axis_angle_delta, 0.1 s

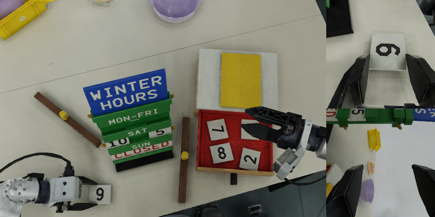R 245 -203 217, 55 83 -13, 21 1 98, 57. L 209 143 26, -18 -78 -59, -97 23 0, 41. Camera 77 9 939, 30 -8 -95, -24 -97 0

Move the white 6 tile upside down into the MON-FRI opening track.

right position: 0.0 0.0 0.0; rotation: -0.26 0.75 -0.61 0.1; gripper: 5.8
left position: 0.8 -0.3 3.2; rotation: -0.29 -0.93 0.24 9.8; gripper: 0.0
